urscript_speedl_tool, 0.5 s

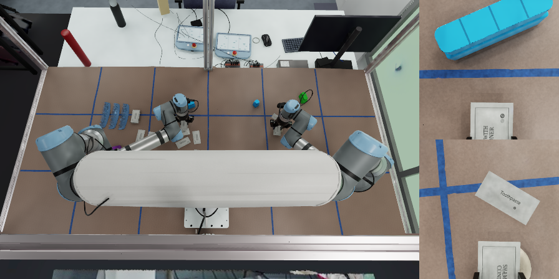R 468 1515 647, 0 100 0, 99 0 -11, 45. L -153 1518 682, 0 100 0, 100 0 -4, 46. Camera 1564, 1 94 35, 100 -1 0

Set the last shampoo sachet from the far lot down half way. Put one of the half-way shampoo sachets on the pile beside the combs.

speedl(in_tool([-0.038, -0.329, 0.001, -0.01, 0.00, -0.06]), a=5) # right
rq_move(186) # right
speedl(in_tool([0.042, -0.293, 0.002, 0.00, 0.00, 0.00]), a=5) # left
rq_move(185) # left
